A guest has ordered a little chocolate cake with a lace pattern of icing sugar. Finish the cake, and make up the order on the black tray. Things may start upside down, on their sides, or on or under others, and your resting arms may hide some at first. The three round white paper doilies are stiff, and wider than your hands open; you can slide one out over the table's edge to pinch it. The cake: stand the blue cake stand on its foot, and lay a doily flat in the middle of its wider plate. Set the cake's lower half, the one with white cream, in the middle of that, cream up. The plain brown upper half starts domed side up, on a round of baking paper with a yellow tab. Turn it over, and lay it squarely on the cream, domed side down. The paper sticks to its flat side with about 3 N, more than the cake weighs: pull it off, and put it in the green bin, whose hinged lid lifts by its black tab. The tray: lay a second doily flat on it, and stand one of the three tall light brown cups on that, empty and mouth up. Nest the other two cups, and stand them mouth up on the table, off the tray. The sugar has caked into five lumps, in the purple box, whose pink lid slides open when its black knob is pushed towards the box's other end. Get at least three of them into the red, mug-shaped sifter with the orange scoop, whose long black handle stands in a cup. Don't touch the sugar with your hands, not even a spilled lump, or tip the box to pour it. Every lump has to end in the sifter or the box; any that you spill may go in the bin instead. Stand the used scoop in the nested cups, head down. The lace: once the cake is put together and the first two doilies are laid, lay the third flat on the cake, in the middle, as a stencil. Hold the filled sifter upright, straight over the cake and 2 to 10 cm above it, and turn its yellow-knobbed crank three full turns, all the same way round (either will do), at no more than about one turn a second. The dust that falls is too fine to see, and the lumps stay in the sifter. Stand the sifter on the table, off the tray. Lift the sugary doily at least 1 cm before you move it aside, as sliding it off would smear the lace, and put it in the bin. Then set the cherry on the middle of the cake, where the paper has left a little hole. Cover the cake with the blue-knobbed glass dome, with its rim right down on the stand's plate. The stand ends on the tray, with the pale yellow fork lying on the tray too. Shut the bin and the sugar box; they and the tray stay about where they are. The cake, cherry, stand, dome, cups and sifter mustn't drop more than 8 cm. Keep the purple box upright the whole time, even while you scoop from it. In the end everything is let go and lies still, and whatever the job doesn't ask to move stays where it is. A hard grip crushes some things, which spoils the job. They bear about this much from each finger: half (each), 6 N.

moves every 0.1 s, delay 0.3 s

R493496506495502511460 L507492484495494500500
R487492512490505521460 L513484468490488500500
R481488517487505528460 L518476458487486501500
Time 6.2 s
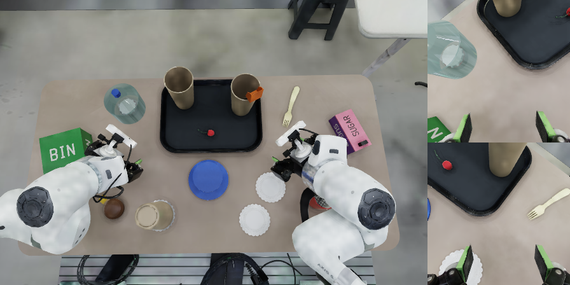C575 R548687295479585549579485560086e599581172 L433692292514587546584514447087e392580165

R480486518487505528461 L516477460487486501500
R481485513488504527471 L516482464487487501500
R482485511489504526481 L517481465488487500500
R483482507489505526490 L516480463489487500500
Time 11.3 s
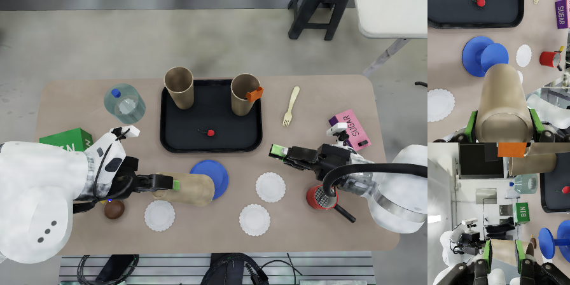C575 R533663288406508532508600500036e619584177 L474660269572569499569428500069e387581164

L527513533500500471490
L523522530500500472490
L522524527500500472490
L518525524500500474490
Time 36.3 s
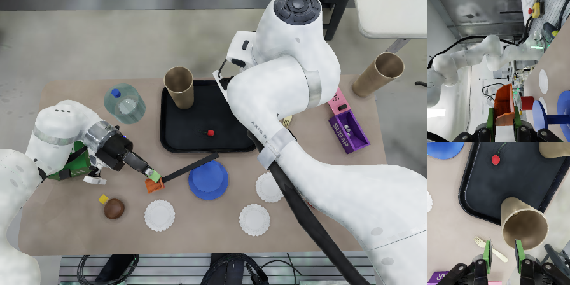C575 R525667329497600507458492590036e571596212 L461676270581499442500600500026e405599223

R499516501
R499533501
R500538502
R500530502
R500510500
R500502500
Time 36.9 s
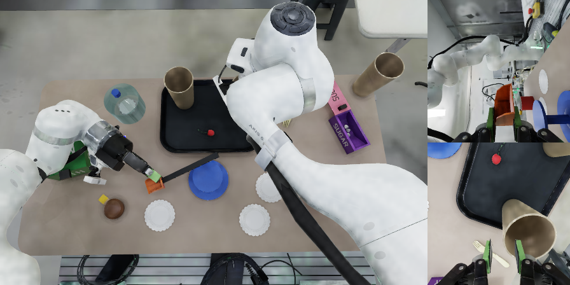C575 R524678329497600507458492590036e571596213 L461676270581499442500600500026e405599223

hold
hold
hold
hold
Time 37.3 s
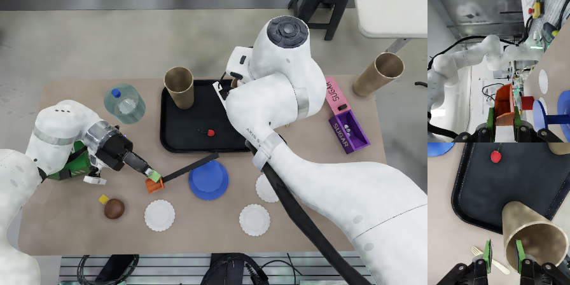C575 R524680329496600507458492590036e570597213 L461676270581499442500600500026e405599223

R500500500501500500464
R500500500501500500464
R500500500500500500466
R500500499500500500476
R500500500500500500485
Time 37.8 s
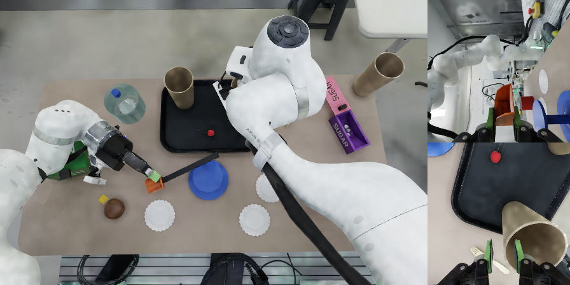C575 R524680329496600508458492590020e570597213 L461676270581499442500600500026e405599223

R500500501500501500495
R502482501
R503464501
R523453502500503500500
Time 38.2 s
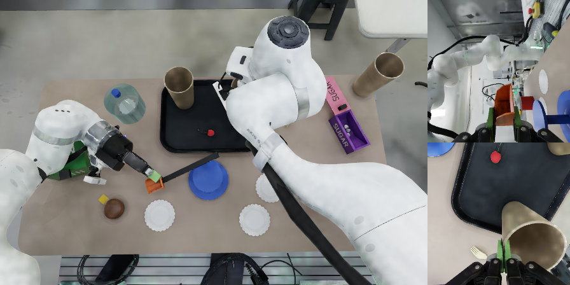C575 R524680329496600508458492590004e571596212 L461676270581499442500600500026e405599223

R542457504500506500497
R556467508500507500497
R554469508499506500497
R553470508499506499497
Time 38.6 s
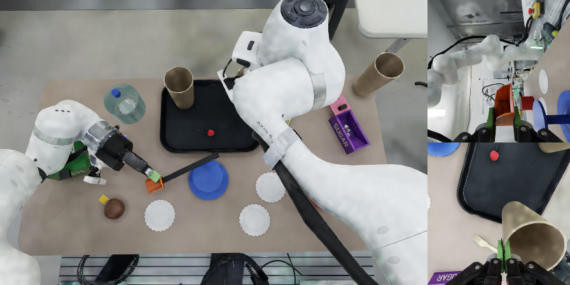C575 R533664331497600508462491592004e574594211 L461676270581499442500600500026e405599223

R555471508500507499497
R557473508500507500497
R557475507500506500497
R557477509499506500497
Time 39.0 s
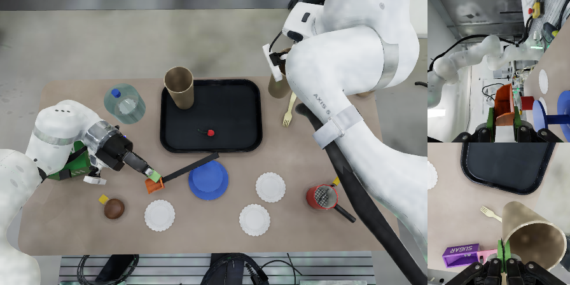C575 R560650335498600509473491596004e582592211 L461676270581499442500600500026e405599223

R557479509500507501497
R558483510500507501497
R560484510500506501497
R554488509499506500497
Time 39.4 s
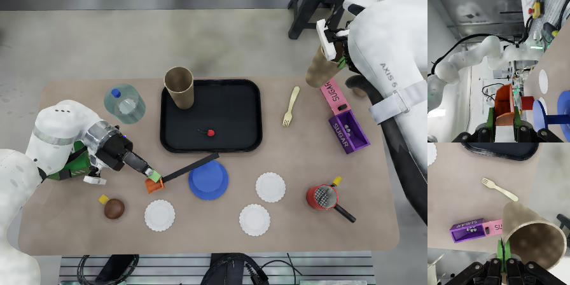C575 R585641339499600509483491598004e588593214 L461676270581499442500600500026e405599223

R549490510499505500497
R551493510500506500497
R559494510500507501497
R553496508500505501497
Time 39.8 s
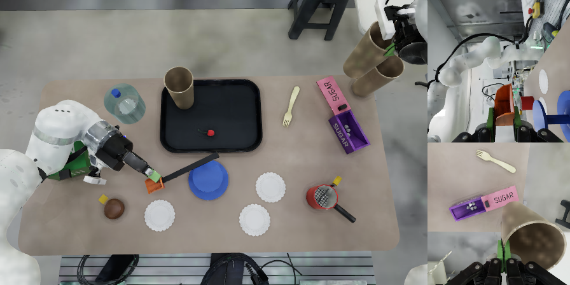C575 R605637342500600508491492599004e593596220 L461676270581499442500600500026e405599223

R541498508500504500497
R517498505
R503499502
R496498500
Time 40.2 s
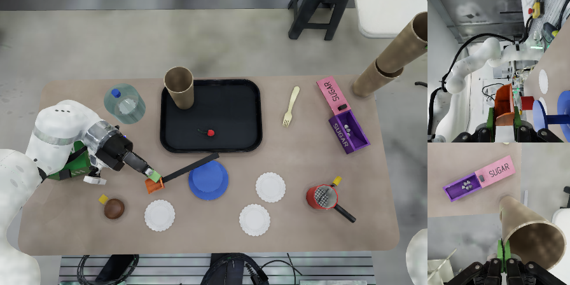C575 R628636346500600509500491600004e599602228 L461676270581499442500600500026e405599223

R498499500
hold
hold
hold
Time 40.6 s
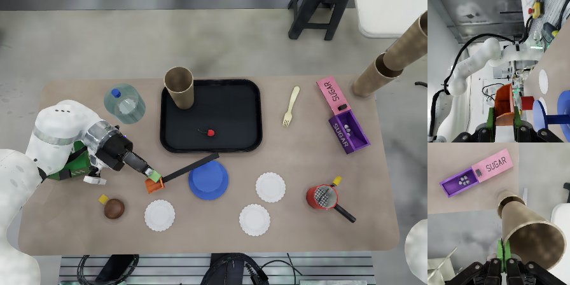C575 R628635346501600509500491600004e600603229 L461676270581499442500600500026e405599223

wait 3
R501517500
R501535500
R501550500
R500549499
R500545499
R501545500
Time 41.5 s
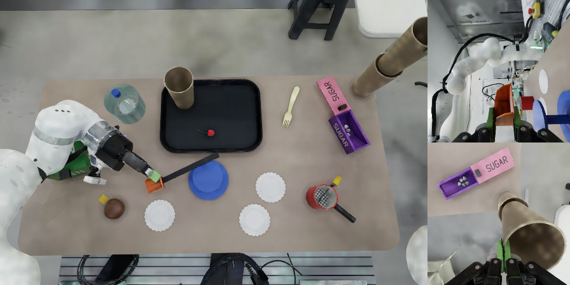C575 R628650346500600508501492600004e598601226 L461676270581499442500600500026e405599223

R500533500
R500520500
R499510499
R500511499
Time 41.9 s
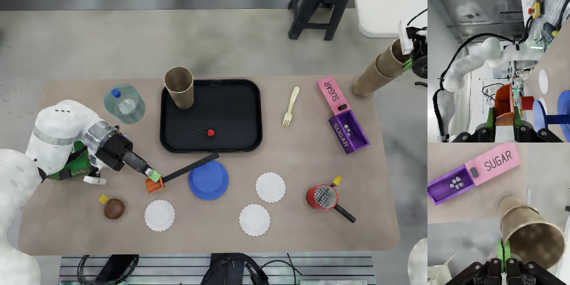C575 R628666346500600508501492600004e597599224 L461676270581499442500600500026e405599223

R500509500
R500503500
hold
hold
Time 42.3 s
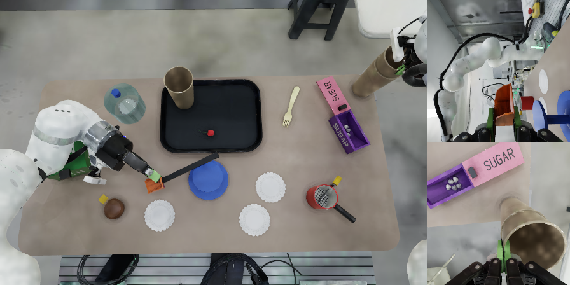C575 R628669346500600509501491600004e596599224 L461676270581499442500600500026e405599223

R500500500500499500521
R500500500500499500521
R500500500500500500519
R500500500500500500510
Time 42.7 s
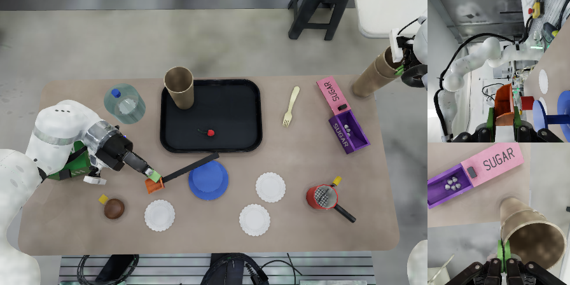C575 R628669346500600509500491600010e596598224 L461676270581499442500600500026e405599223

R495482498
R490463496499499500500
R472462486498498502500
R458477480498497502500
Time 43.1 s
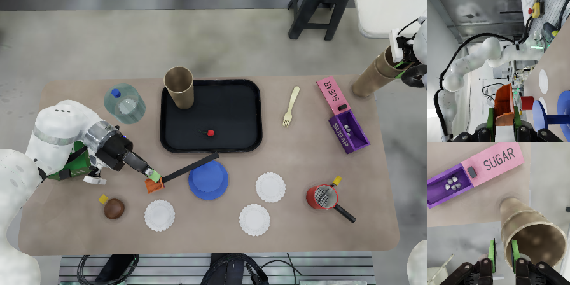C575 R628668346500600509500491600025e596598222 L461676270581499442500600500026e405599223

R447493476499496502500
R444493474499496502500
R445492472499496503500
R446494473498496502500
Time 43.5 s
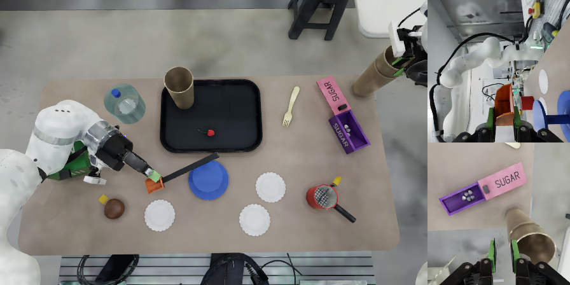C575 R612656339497600507496493600025e595593215 L461676270581499442500600500026e405599223

R444496474498496502500
R443496474499496502500
R444497472499496503500
R444498472499496503500
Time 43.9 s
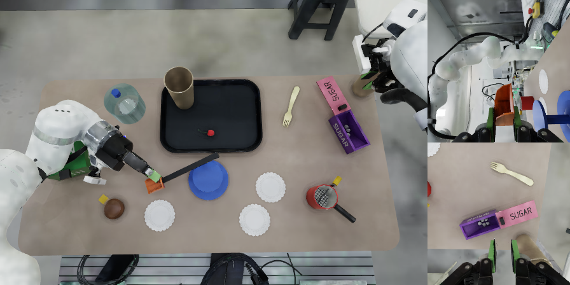C575 R588653327493600504489495599025e593587204 L461676270581499442500600500026e405599223

R446500475499496502500
R446500477499496502500
R448500477499497502500
R449500477499497503500
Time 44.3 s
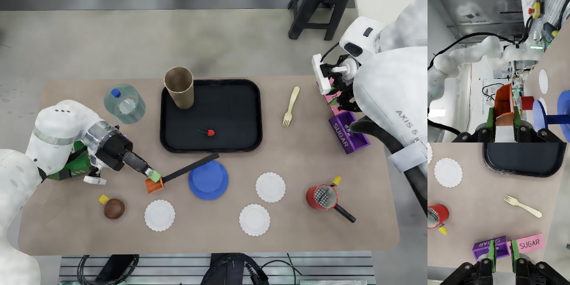C575 R561652314488599501482497598025e592584195 L461676270581499442500600500026e405599223

R448501476498496503500
R447502476498496503500
R447502477499497503500
R448502477499497503500
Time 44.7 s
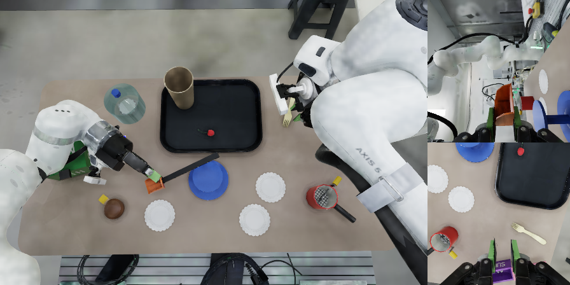C575 R542652305485599499477498597025e591583192 L461676270581499442500600500026e405599223

R447503476499496503500
R444503475498496503500
R441504476498496503500
R442504476498496503500
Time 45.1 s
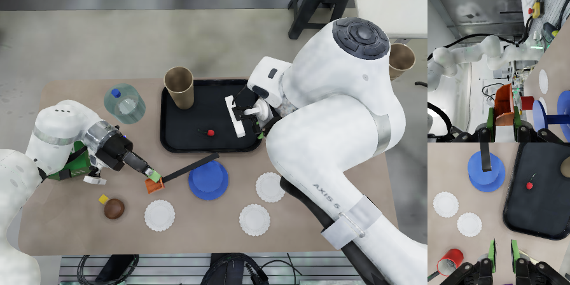C575 R517653293481598495470499595025e587584191 L461676270581499442500600500026e405599223

R451503481499497503500
R460503484499498502500
R480501494
R493500500
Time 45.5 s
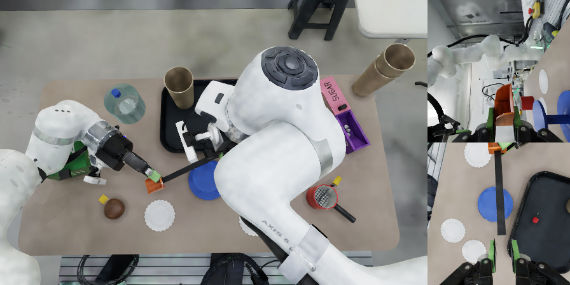C575 R495654282478597492465500594025e583584192 L461676270581499442500600500026e405599223

R502499503
hold
hold
hold
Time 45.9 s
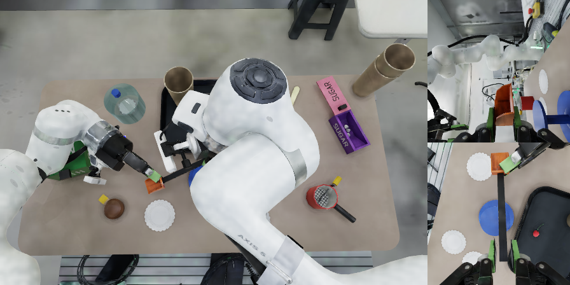C575 R491654282478597492465500594025e581585193 L461676270581499442500600500026e405599223

hold
R499507500500499501520
R497515499500499501520
R495523498500500501517
R494524498500500501508
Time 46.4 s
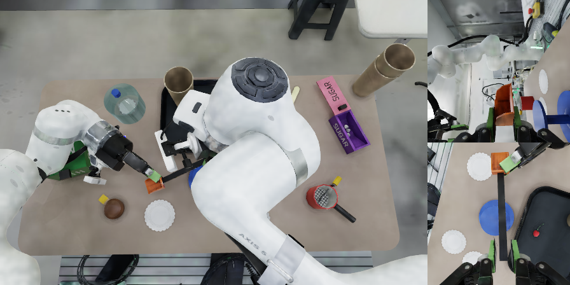C575 R491656281477597491464500593032e581585193 L461676270581499442500600500026e405599223

R494521498
R495519499
R497511500
R498504500
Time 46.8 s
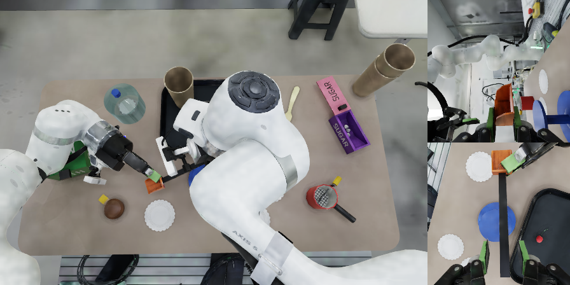C575 R490664280477597491464500593045e580585193 L461676270581499442500600500026e405599223

hold
hold
hold
hold
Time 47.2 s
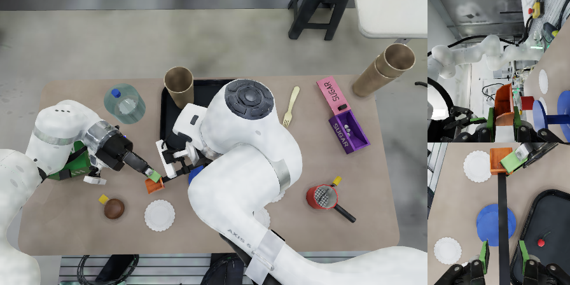C575 R489667280476597491464500593045e580585194 L461676270581499442500600500026e405599223

R500500500500500500460
R500500500500500500460
R500500500500500500460
R500500500500500500468
R500500500500500500478
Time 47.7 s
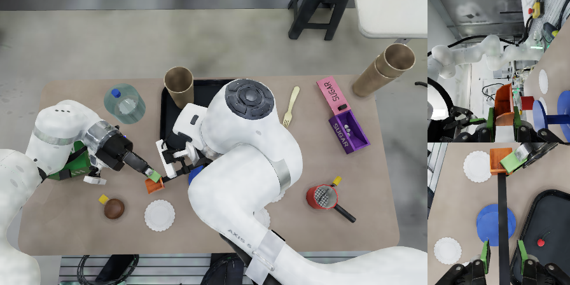C575 R489667280476597491464500593027e580585194 L461676270581499442500600500026e405599223

R500500500500500500486
R500500500500500500486
R500500500500500500486
hold
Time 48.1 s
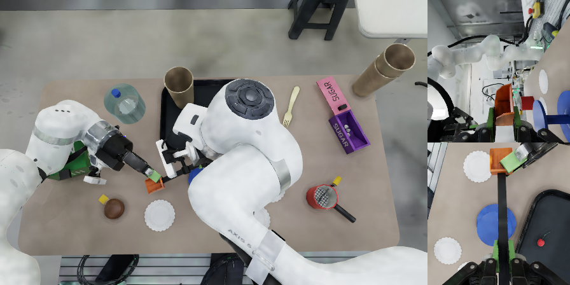C575 R489667280476597491464500593014e581585193 L461676270581499442500600500026e405599223

hold
R522500500499507497490 L500500500500500501540
R544500501498515495490 L500500500500500501540
R563500502498518494490 L498500499500500500540
R558498500498517495490 L498499500500500500540
R552501498498517494490 L487500509500500500531
R553501500498517494490 L474500519500500500522
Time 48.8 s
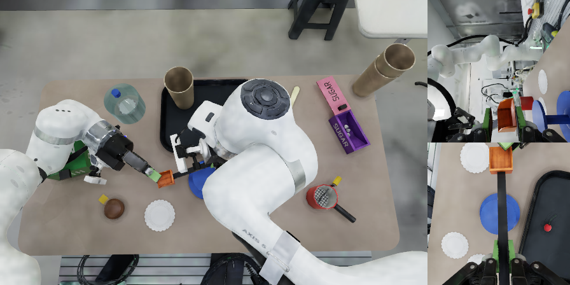C575 R504666281480598492481504598014e585584190 L461677270581500442500600500044e404600223

R555500500498517495490 L466500525500500500514
R555500500498517494490 L470500521
R554500500498517494490 L488500510
R554500500498517494490 L498500503
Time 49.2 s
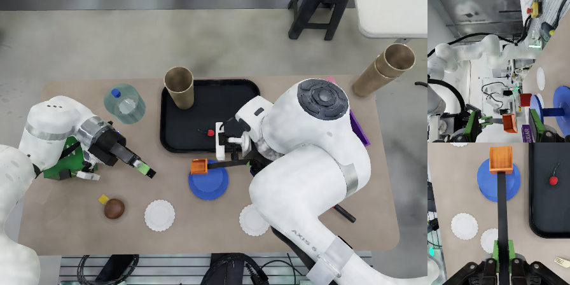C575 R526667281486599493507508599014e593582182 L452676276582500443500600500075e403602226

R555499500498517495490
R555500500498517495490
R554500500498517494490
R554500500498517494490
